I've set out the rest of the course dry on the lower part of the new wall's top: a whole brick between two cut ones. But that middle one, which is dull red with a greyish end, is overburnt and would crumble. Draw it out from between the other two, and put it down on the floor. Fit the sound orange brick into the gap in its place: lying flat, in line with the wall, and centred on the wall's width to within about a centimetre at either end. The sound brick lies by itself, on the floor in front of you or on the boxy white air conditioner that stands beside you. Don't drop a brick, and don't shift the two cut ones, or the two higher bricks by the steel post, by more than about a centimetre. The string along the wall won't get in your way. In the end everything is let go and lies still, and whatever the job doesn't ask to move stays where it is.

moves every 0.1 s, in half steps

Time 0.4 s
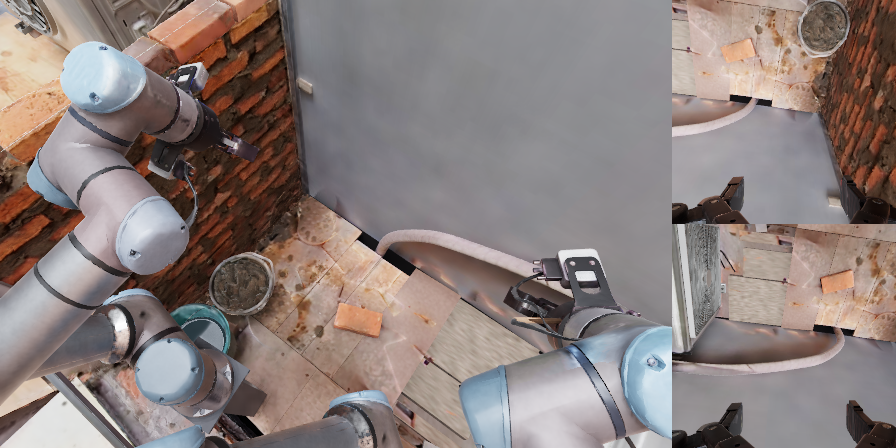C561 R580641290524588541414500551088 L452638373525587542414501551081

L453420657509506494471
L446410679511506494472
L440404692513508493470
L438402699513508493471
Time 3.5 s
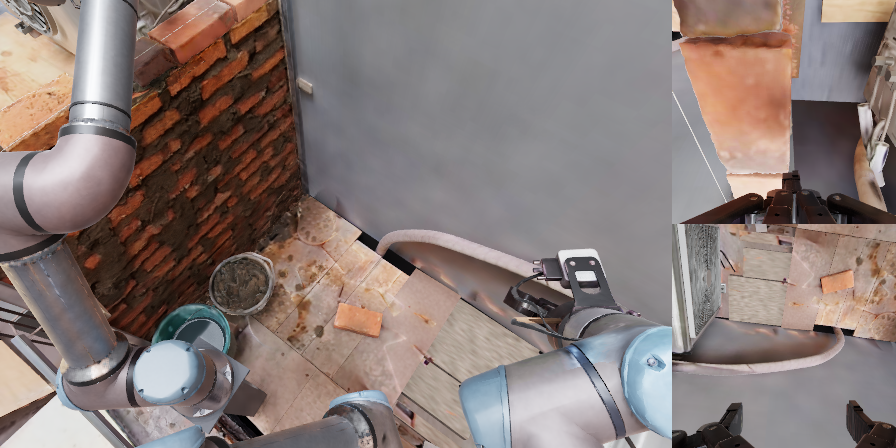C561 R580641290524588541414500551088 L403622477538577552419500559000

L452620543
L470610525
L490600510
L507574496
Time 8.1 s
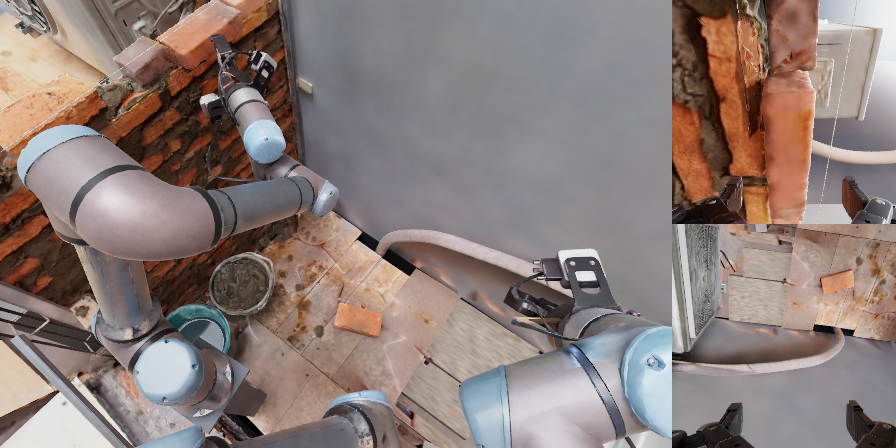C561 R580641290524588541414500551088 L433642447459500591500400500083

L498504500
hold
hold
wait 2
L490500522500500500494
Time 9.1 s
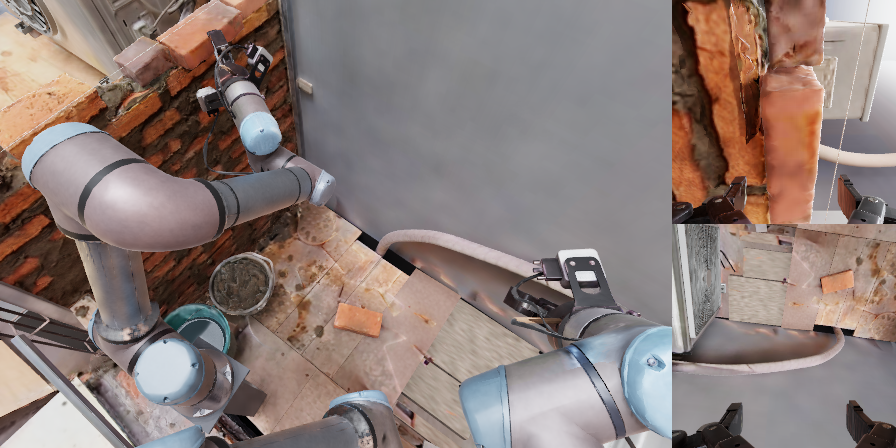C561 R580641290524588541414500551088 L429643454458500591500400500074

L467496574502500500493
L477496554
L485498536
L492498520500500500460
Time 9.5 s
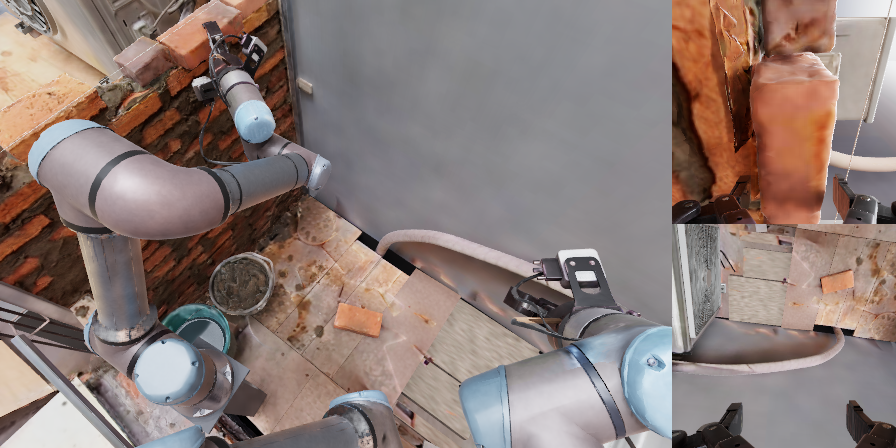C561 R580641290524588541414500551088 L426643461458500591500400500070

L498498511500500500460
L499498506500500500460
hold
L502498502500502500460
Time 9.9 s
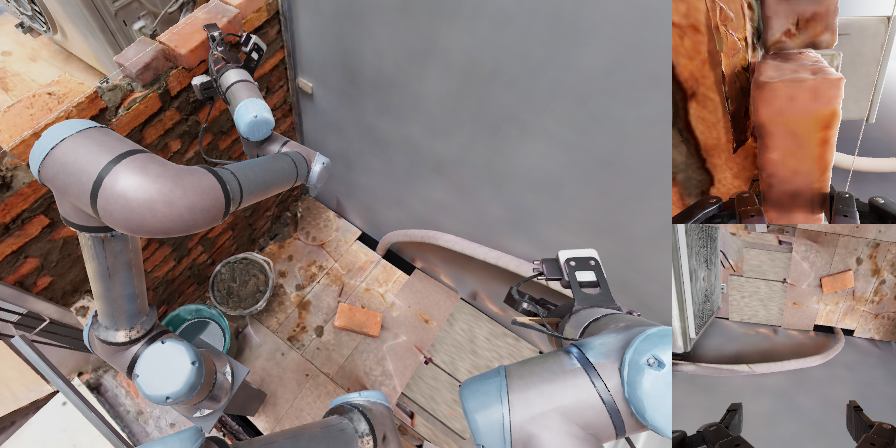C561 R580641290524588541414500551088 L425643462458500591500400500048

L502498500500502500460
L502498500500502500460
L502498498500500500460
hold
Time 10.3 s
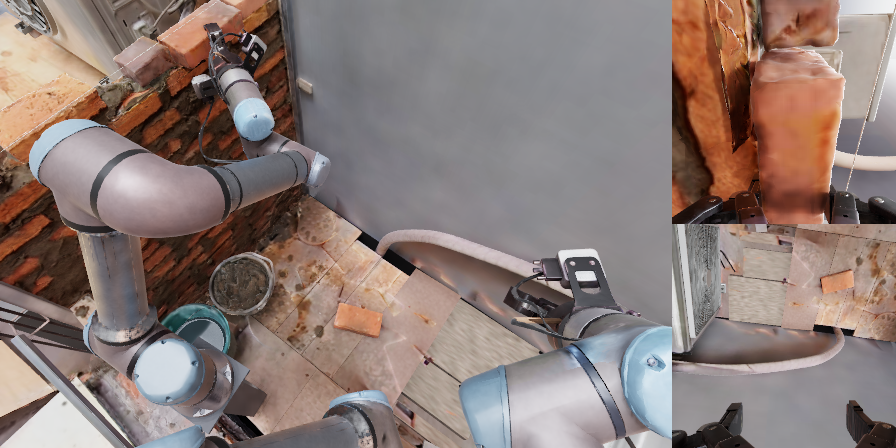C561 R580641290524588541414500551088 L426643463459500591500400500048

hold
hold
hold
hold
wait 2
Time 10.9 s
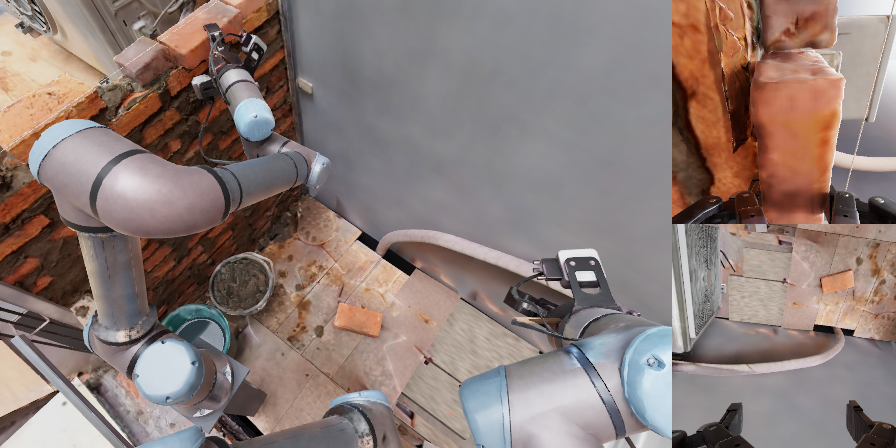C561 R580641290524588541414500551088 L426643462458500591501400500048

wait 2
R497520505500502502500 L509492494
R492540510501504506500 L520484488
R488574519502510510494 L541484471
R481602525503512516494 L559488459
R476628532504516518490 L575494447
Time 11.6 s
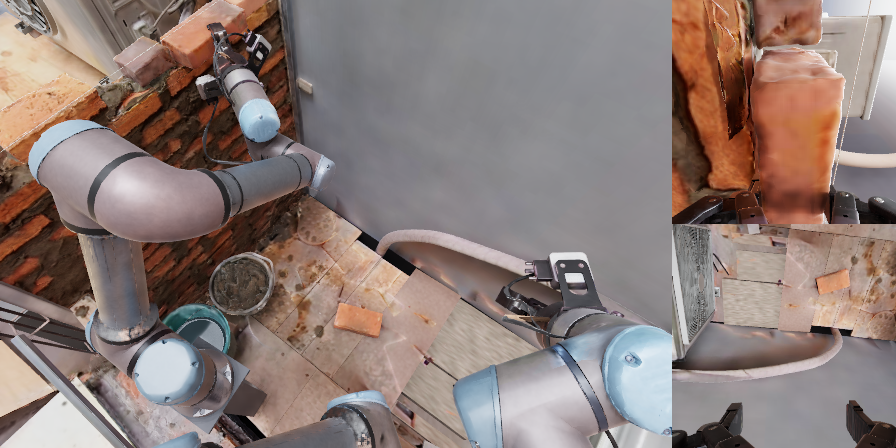C561 R579649292522588541415496553085 L430641459458500591500400500048

R473646536505518522490 L583496440
R469660539505520523491 L588500434
R468670542505522525491 L592500432
R466676544505522525490 L593522429494502493490
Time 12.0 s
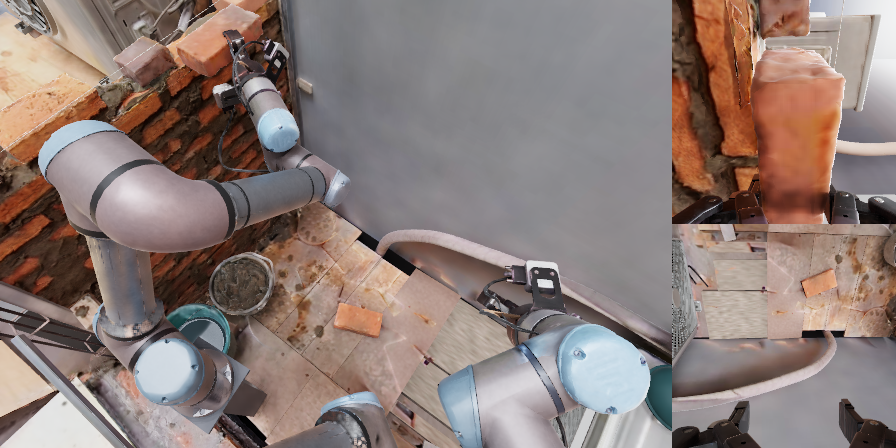C561 R576667296517589542421487560075 L440640452458500591500400500048

R466678544505522525490 L595544427487504486490
R464680544505522525490 L585582429476508474490
R464680544505522525490 L576614433468510464490
R464680544505522525490 L570650432460514453490
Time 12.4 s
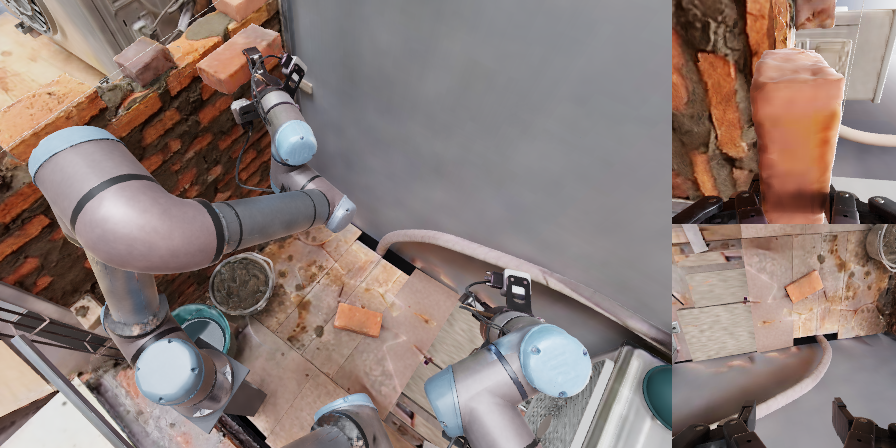C561 R573686301512590542428479566068 L450646444461508592493400506048

R464680544505522525491 L567678431452516445490
R464678544506522527490 L565700429449514441490
R462678545506522527491 L563712430446514438490
R462678545506522527490 L558720435446510440490
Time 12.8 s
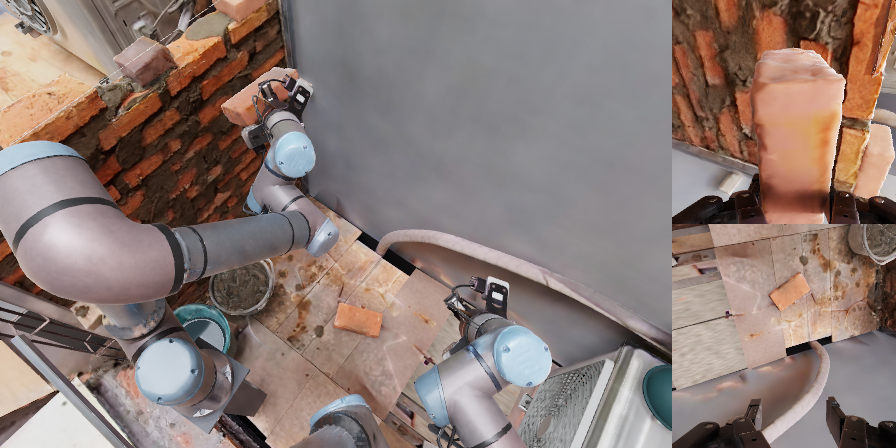C561 R569710307506590544438469572056 L460670436475537589469409529048

R462678543505522525490 L555724441449508443490
R462678543505522525490 L551726450452506447490
R462678543505522525491 L547726460455504450490
R462678543505522525490 L543732471460500455490
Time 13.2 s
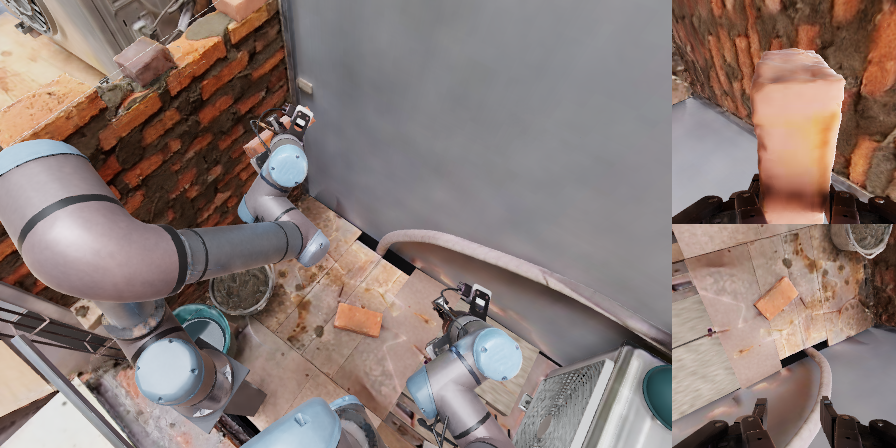C561 R565732313500589545449461577046 L466697430489559580451426547048

R462678543505522525491 L541730479462498457490
R462678543506522527490 L536730486465496460490
R462678543506522527490 L533732493468494464490
R462678543506522527490 L530732496470494465490
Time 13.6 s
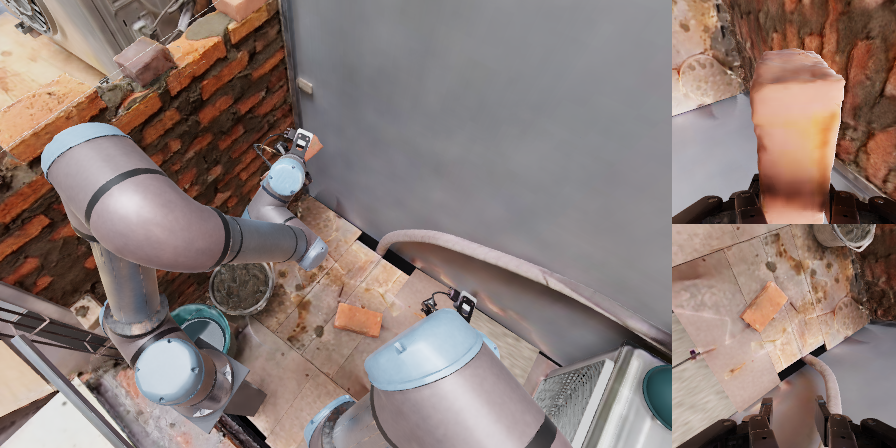C561 R562751318496588547459455580039 L471721428498570571441442556048

R462678543505522525490 L529732500471492467490
R462678543505522525490 L529730502473492469490
R462678543505522525491 L528730504473492469490
R464678542505522525490 L528732504473492469490
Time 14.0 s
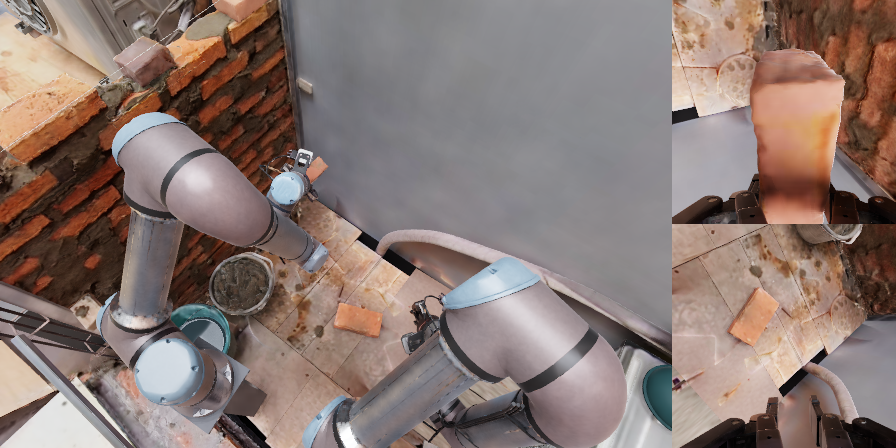C561 R557775324490586550473449582027 L475752429507578562431459560048

R464680542505520525491 L528732504473492469490
R466680540505520525491 L528732504473490469490
R467682538505520525491 L527732502473490469490
R469682535505520525492 L525732503473490469490
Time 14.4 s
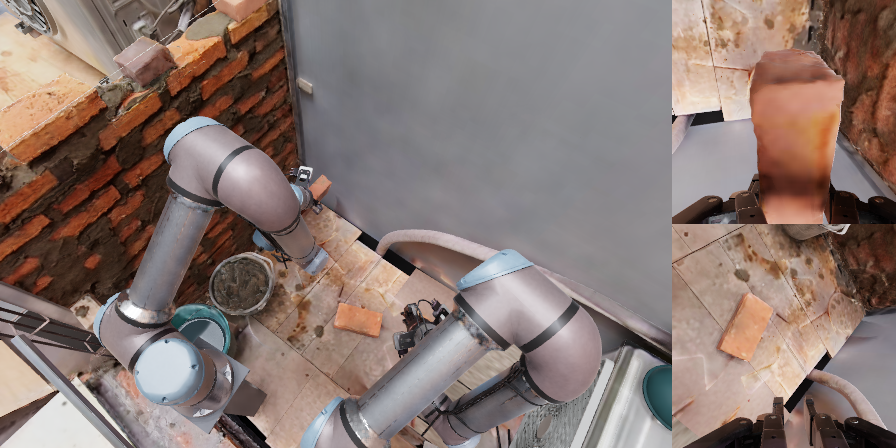C561 R554796329486584553486445582018 L479779429516583553425475561048

R470682533505520523492 L525732503473492471490
R473684528505520523493 L521732502476492472490
R477684525505518522493 L521734502479494476490
R480686521505518522494 L516734501481494479490
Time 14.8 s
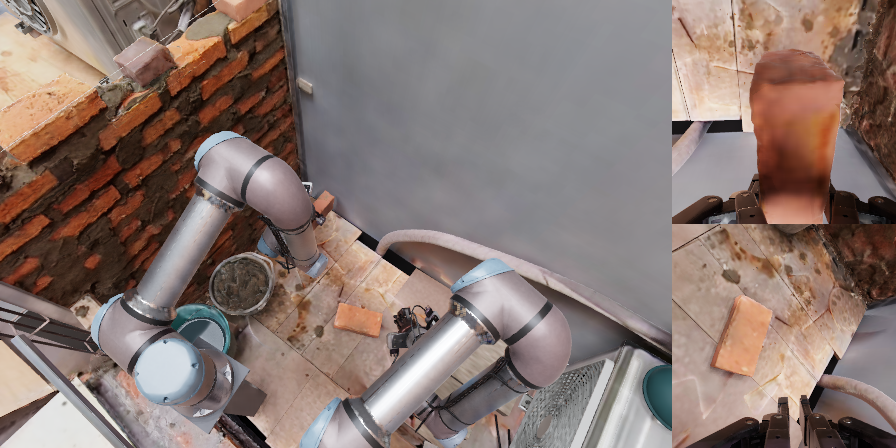C561 R551818333482581556498443582011 L482807430524586545421490560048

R483686516504516520495 L512734499484496483490
R486686511504516518495 L507734496487496488490
R489686508504514518500 L503734495492498491490
R491682504503514516500 L501732496495498495490
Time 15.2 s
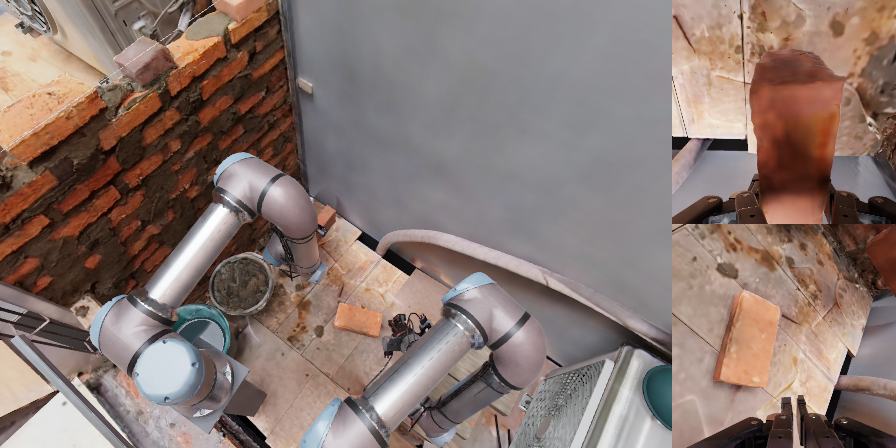C561 R549838334480579558507442581007 L484831431528587541420498559048

R494680501503514516500 L499732494
R496670499503512516500 L497712495
R496660499503512514500 L495694495
R498636498502510512500 L495660495
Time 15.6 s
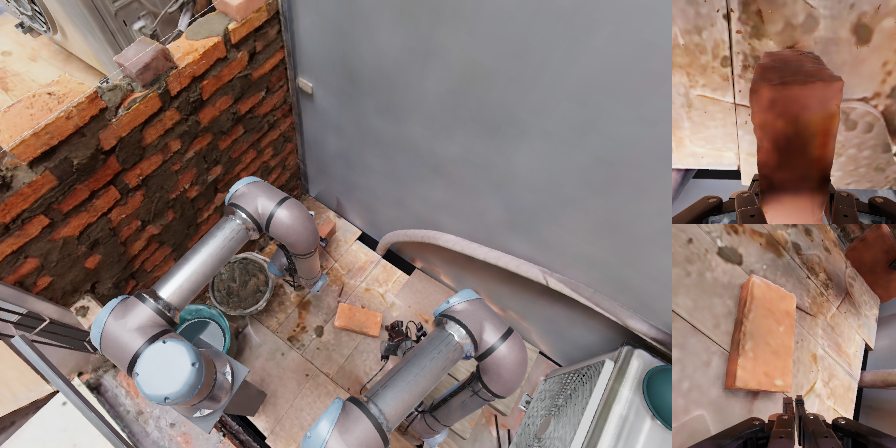C561 R549861335478576561516441579004 L484860431529587541419499559048

R498614498502508510490 L494632493
R498578498502506508497 L494592493
R498548498501504506497 L494558493
R498526498 L494534493
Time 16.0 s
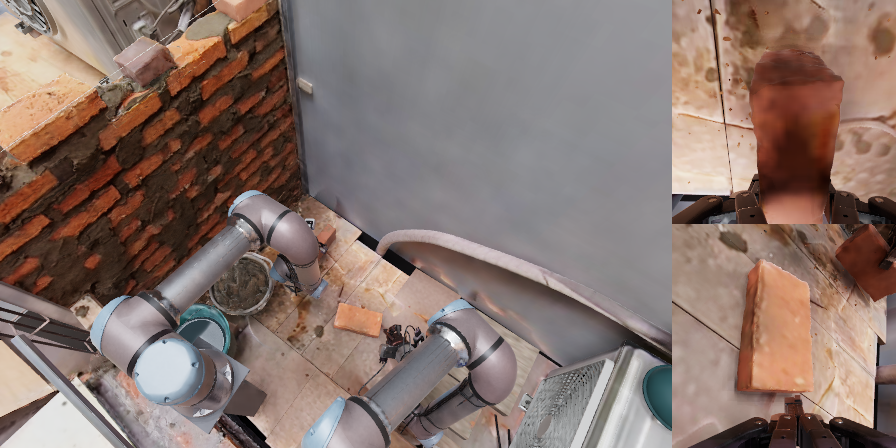C561 R549872335478575562520441578000 L484872431529587541419499559048

R498514500 L497520495
R500506500 L497512495
L497510495
L497506495
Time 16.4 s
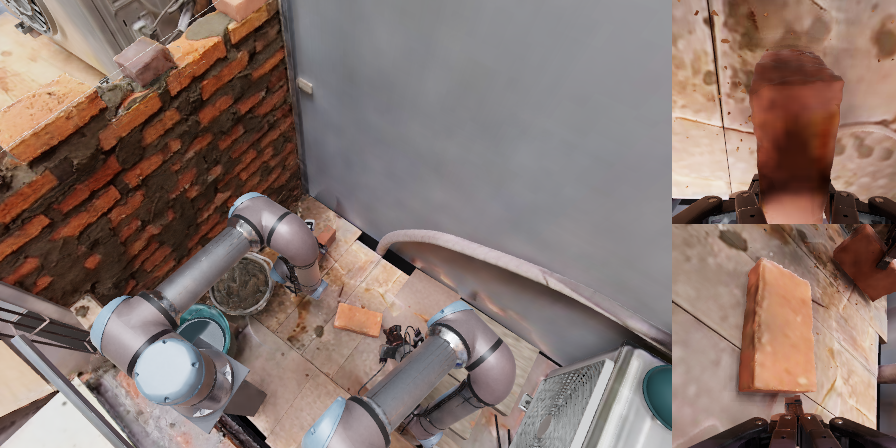C561 R549873335477575562521441578000 L484873431529587541419499559048

L497504496
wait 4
L500500500
L500502500
L500504500
L500506500
L500508500
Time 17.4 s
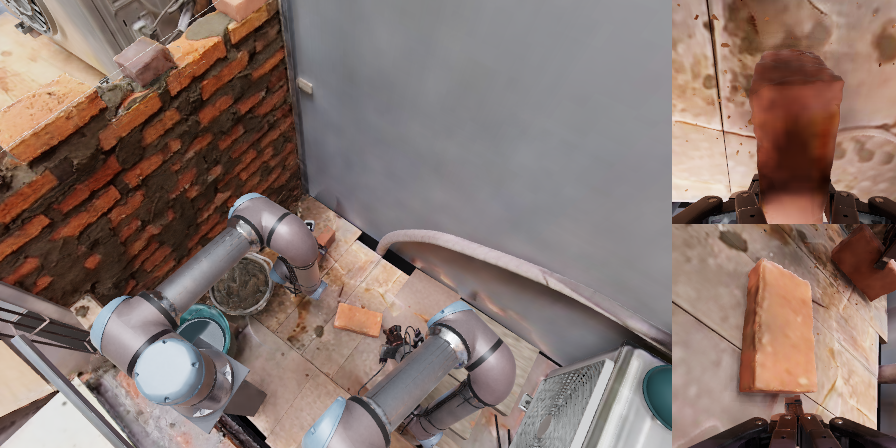C561 R548873334477575562521442578000 L484874430529587540419500559048

L500508502
L500510502
L500510502
L500510500
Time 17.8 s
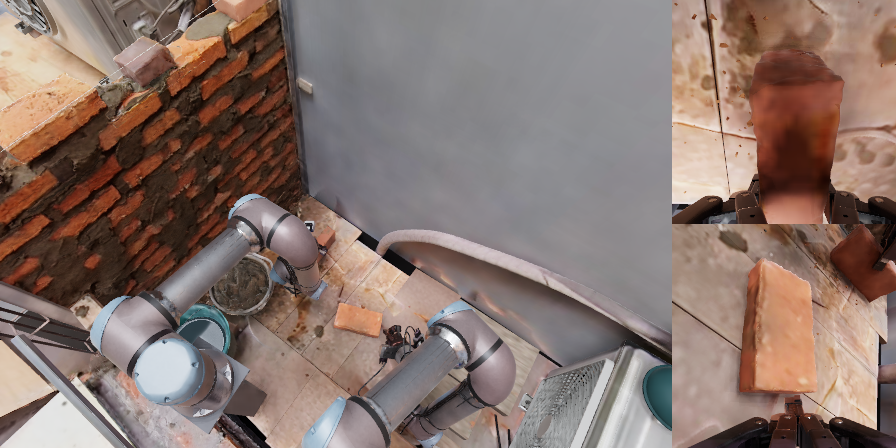C561 R549873334477575562521441578000 L484875430529587540419500559048

L500508500
L500506500
L500506500
L500506500
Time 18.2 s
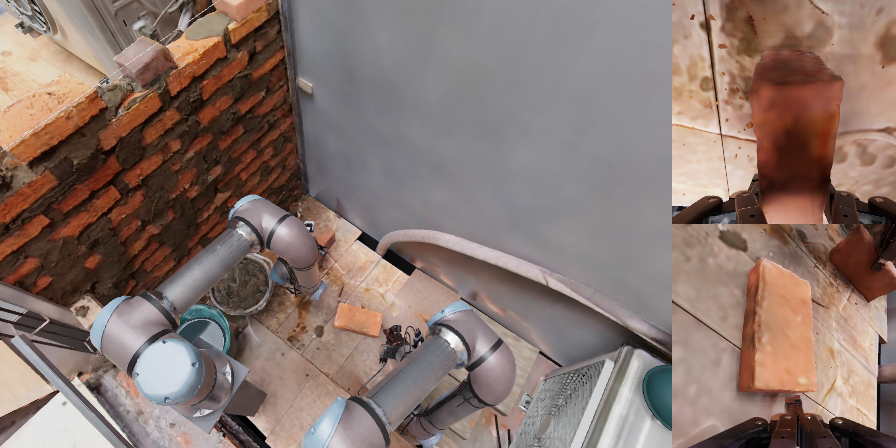C561 R549873335477575562521441578000 L483876430529587540419500559048

L500508500
L502508500
L502508500
L502508502
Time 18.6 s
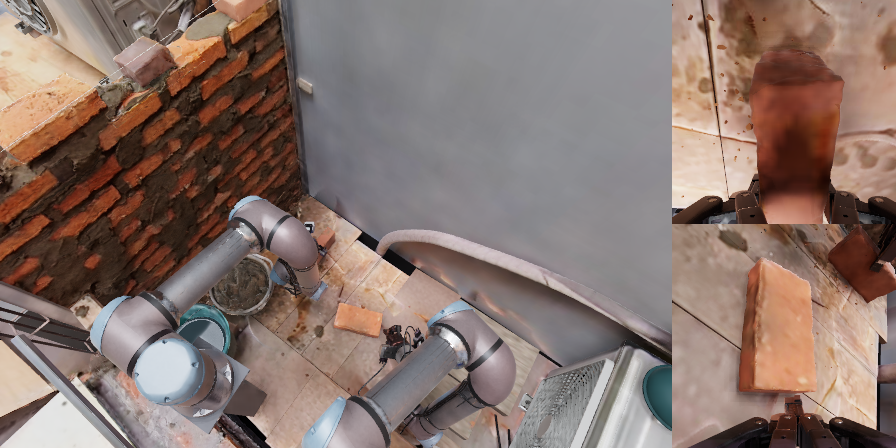C561 R549873335477575562521441578000 L483877430529587540419500559048

L502508502
L500508500
L500510500
L500500500
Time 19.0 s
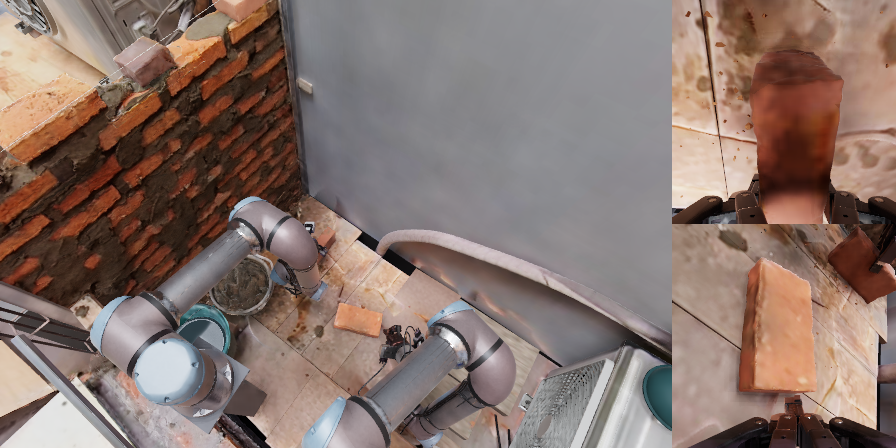C561 R549873335477575562521441578000 L484877431529587541419500559048

L500500500
L498498498
hold
L498498498500500500526
L500498498500500500526
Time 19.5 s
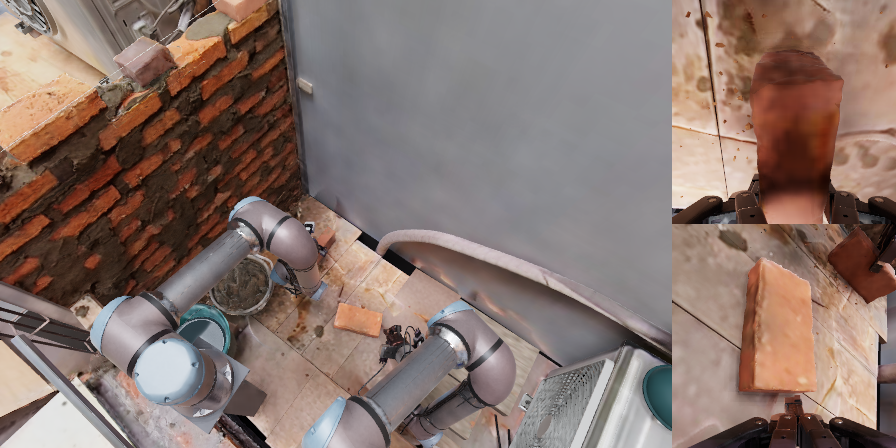C561 R549873335477575562521441578000 L484877431529587540419500559048

L500498500500500500526
L500498500500500500526
L500498500500500500520
L500500500500500500505
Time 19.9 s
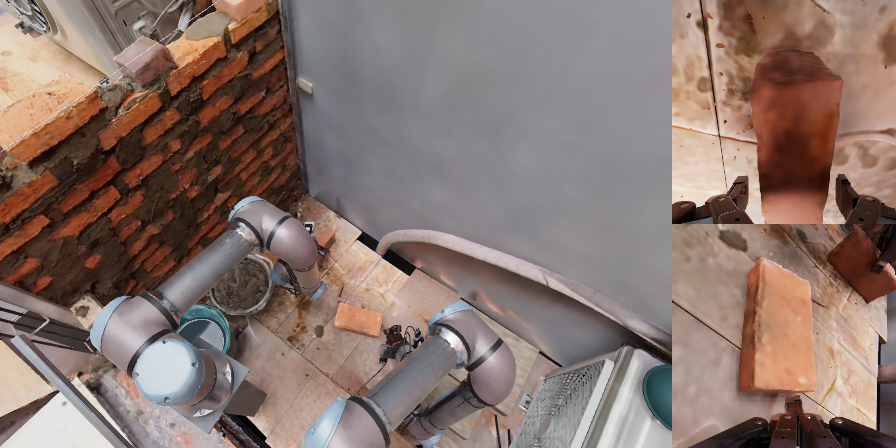C561 R549873335477575562521441578000 L484877430529587540419500559074

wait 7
L497478495
L494454489
L489408476500502500500
L485368466502504502500
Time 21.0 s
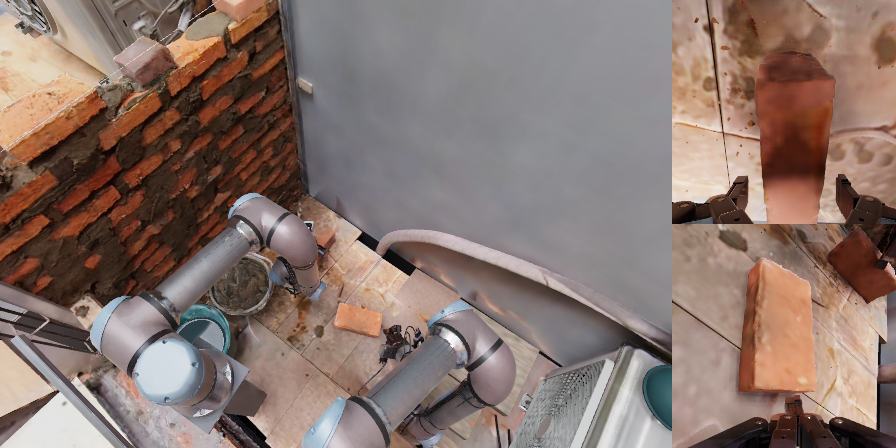C561 R549873335477575562521441578000 L483874430529587540419500559074

L491378420507522505488
L500396375514540509488
L510438336519558514475
L519472308524570517476
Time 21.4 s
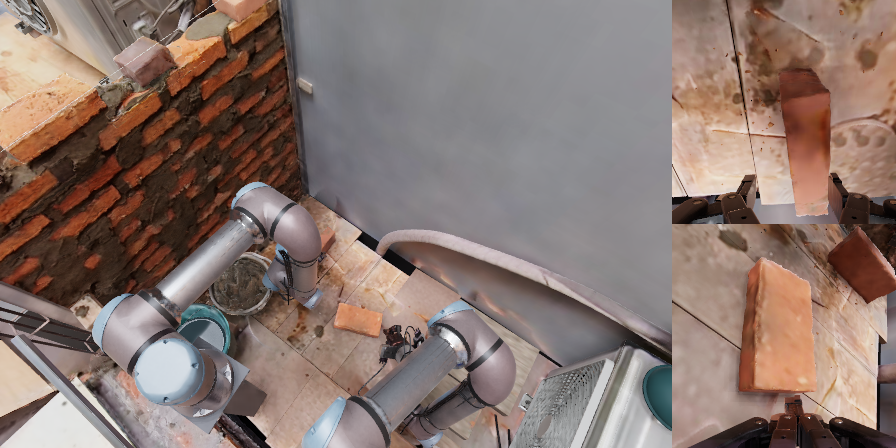C561 R549873335477575562521441578000 L483860416532586540428494570063

L524496295526578519475
L524512286527582521476
L523522280527584523476
L523524280527584523476
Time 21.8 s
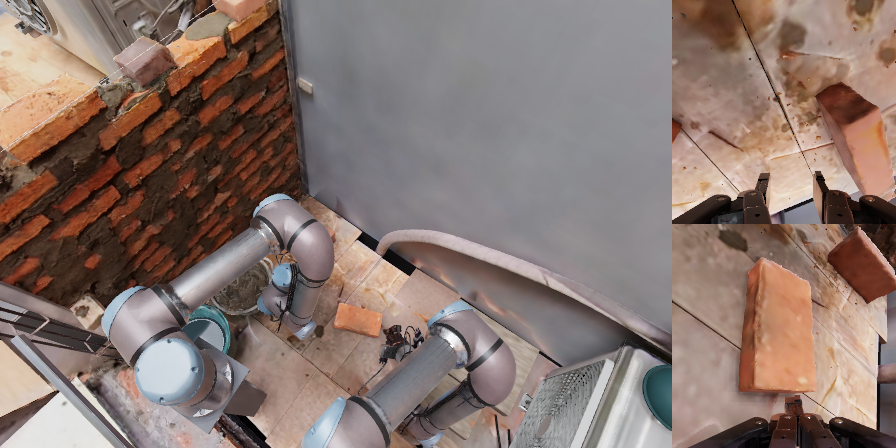C561 R549873335477575562521441578000 L486860391538584538456480588038

L523526279527584523475
R500500500500500498500 L523526279527584521476
L521534291527584521476
L520542304527584521478
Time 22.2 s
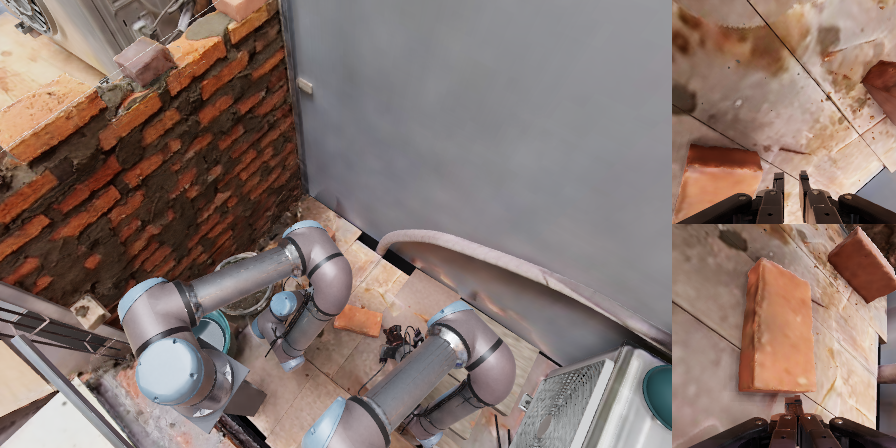C561 R549873335477575562521441578000 L490864365543584533491467594014

L512556354524572517485
L506566403522562516486
L501554445515542511500
L500540471509526506500
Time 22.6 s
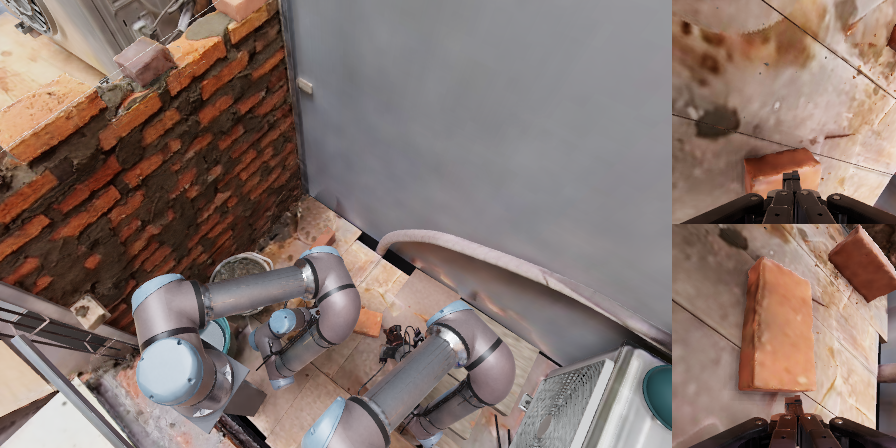C561 R549873335478575562520441578000 L491871351546584529518459589000

L499524486505514503500
L498512492502508502500
L499506496
L499504496
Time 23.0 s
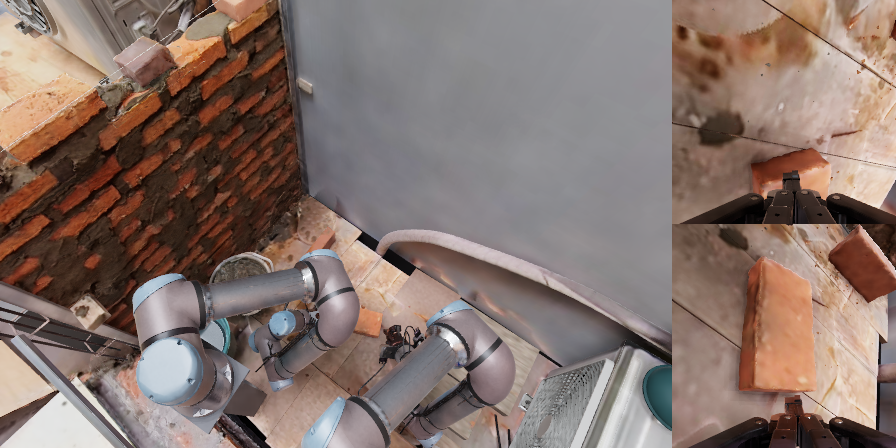C561 R549873335478575562521441578000 L491873350547584528523458588000

L500502498
hold
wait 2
R502520500 L504520501
R505542497 L509540504
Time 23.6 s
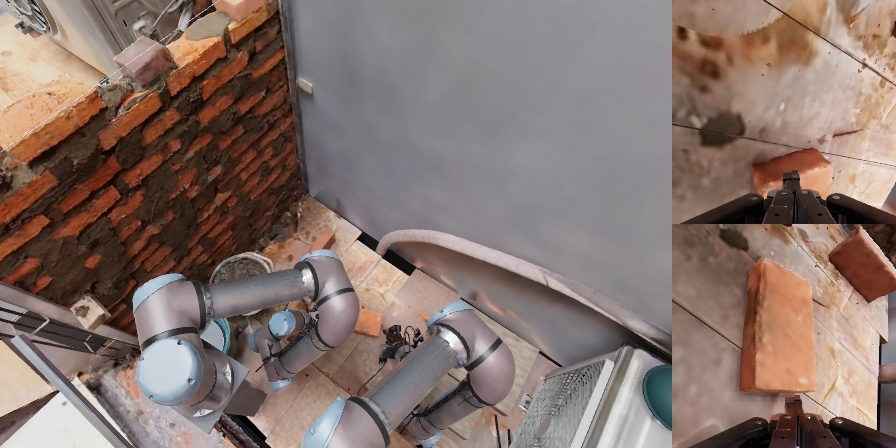C561 R548874334478575562521442578000 L491874349547584528523458588000

R505566497 L511566504
R507584496 L513584503
R502590500 L513592503
R498592500 L513594501
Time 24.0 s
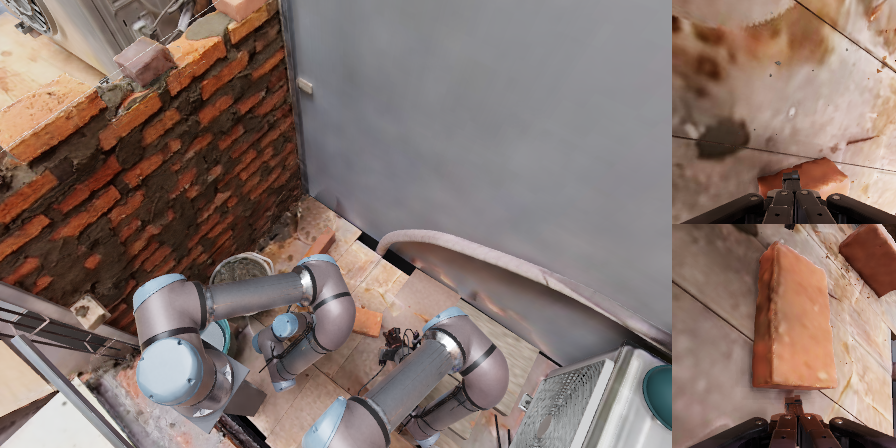C561 R549883334478575562521442578000 L493883350547584528523458588000

R489572504 L518572498
R479550506 L523552495
R481530506 L520530496
R487516505 L516516497
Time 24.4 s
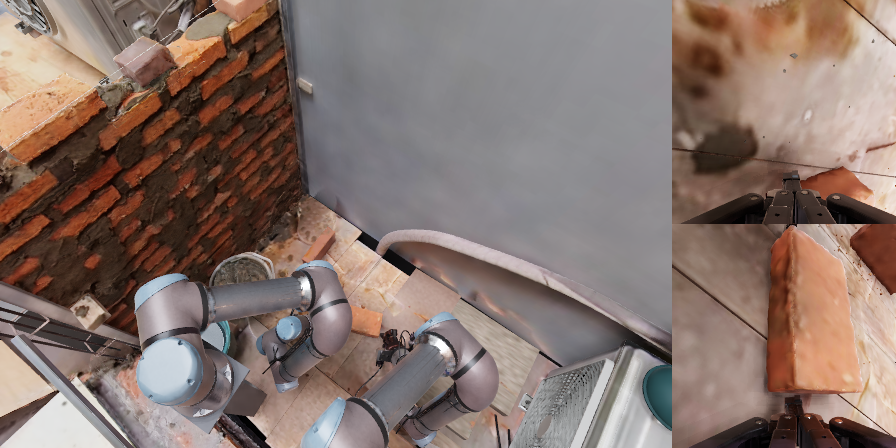C561 R547890335478575562521441578000 L495890349547584528523458588000

R493508504 L508508498
R496504503 L504504501
hold
hold
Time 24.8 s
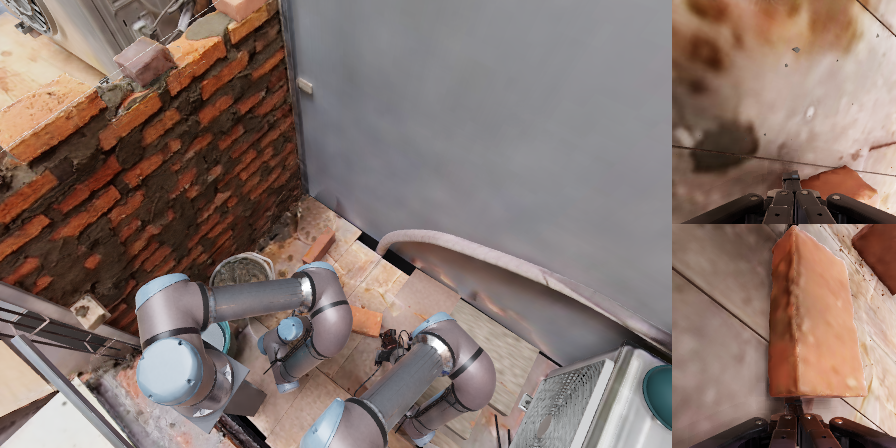C561 R546891335478575562521441578000 L496891349547584528523458588000

hold
L500500500
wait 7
R488500502 L512500498
R486500503 L514500497
R487500505 L514500497
R488500502 L514500497
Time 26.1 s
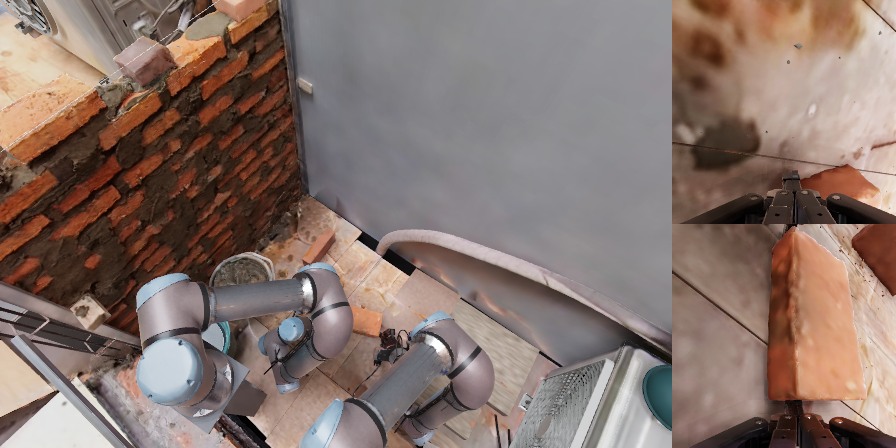C561 R545890335478575562521441578000 L497891349546584528523458588000

R490500502 L512498499
R490500502 L514498499
R488500502 L514496499
R488500502 L514496499
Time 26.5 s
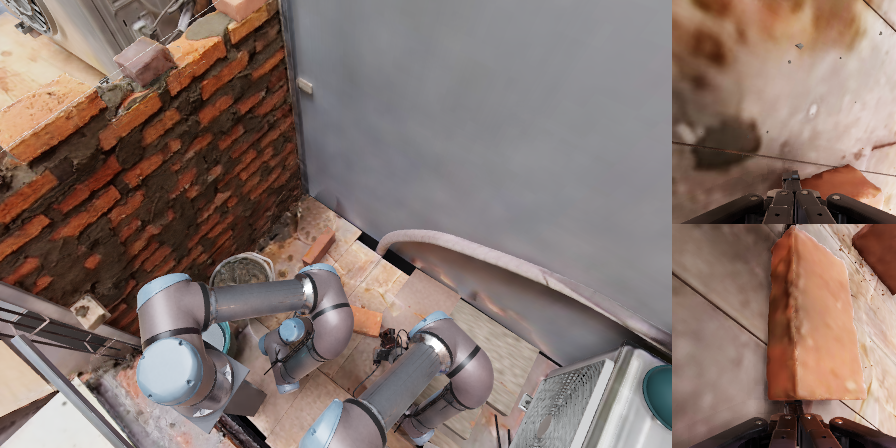C561 R545890336479575562521441578001 L497891349546584528523458588000

R488500501 L514496499
R488502501 L516496499
R488502501 L516496499
R488502501 L516496499
R487502499 L516496499
R487502499 L516496499
R487502499 L516496501
R487502499 L516496501
R487502499 L516496499
R487502499 L516494499
R487502499 L516494501
R487502499 L516494501
R488494501 L517488503
R488488502 L517482503
R489480504 L518474506
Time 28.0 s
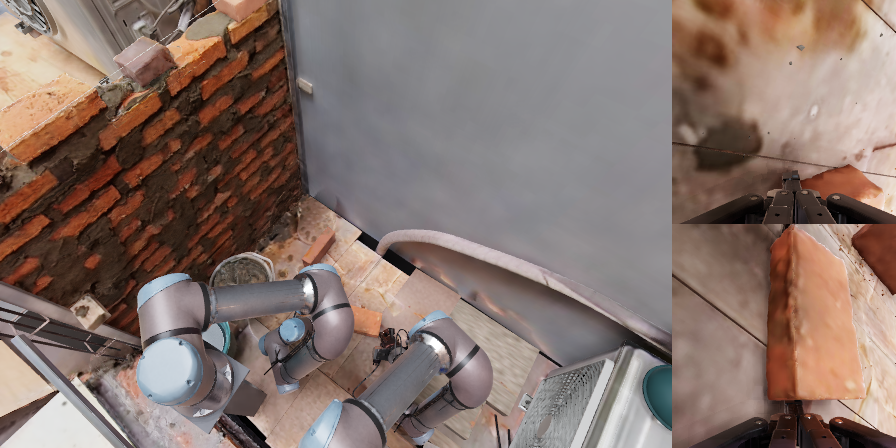C561 R545890336479576562521441578001 L496891348545585528523458588000

R491474508 L521468510
R494460518 L525452519
R498448527 L526440527
R498448531491498506500 L529438533490500500500
